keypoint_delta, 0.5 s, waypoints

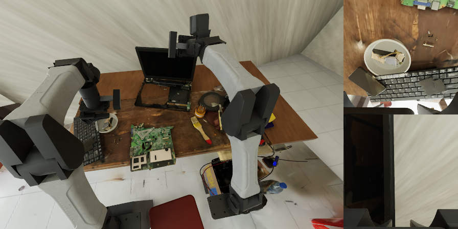R 101 310 621, -23 42 88, 8 -89 44, 31. L -369 450 294, -20 98 -5, 24 0 -97, 58. Camera 587, 0 82 57, 100 1 0

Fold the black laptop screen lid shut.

R493504500491504495491497500 L500500500501500496498500504
